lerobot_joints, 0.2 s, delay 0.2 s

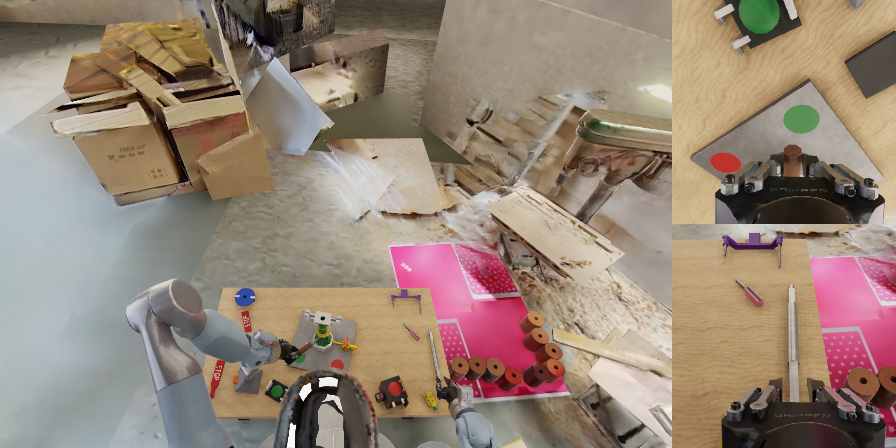R joints -99 58 47 109 34 -28 -2, 355 -424 380, 71 -2 -71, -2 -100 0, 27. L joints 126 65 -45 -111 73 8 8, 430 104 437, 31 -40 -86, 79 61 0, 20. Camera -59 1 1676, 68 -3 -74, -1 -100 2
{"right_j1.pos": -99.1, "right_j2.pos": 58.1, "right_j3.pos": 47.1, "right_j4.pos": 109.0, "right_j5.pos": 34.4, "right_j6.pos": -28.0, "right_j7.pos": -2.2, "right_grip.pos": 26, "left_j1.pos": 125.7, "left_j2.pos": 64.7, "left_j3.pos": -45.4, "left_j4.pos": -110.8, "left_j5.pos": 72.8, "left_j6.pos": 8.3, "left_j7.pos": 7.8, "left_grip.pos": 19}

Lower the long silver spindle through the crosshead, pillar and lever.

{"right_j1.pos": -96.6, "right_j2.pos": 56.3, "right_j3.pos": 44.5, "right_j4.pos": 106.6, "right_j5.pos": 35.8, "right_j6.pos": -27.2, "right_j7.pos": -1.0, "right_grip.pos": 25, "left_j1.pos": 125.7, "left_j2.pos": 64.7, "left_j3.pos": -45.4, "left_j4.pos": -110.8, "left_j5.pos": 72.8, "left_j6.pos": 8.3, "left_j7.pos": 7.8, "left_grip.pos": 3}
